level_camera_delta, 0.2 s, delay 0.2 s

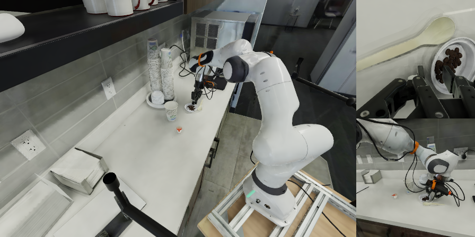R 119 731 976, -21 93 -31, -53 -38 -76, 28. Camera 758, 0 67 74, 100 0 0

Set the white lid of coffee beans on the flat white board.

R501500499500500500501
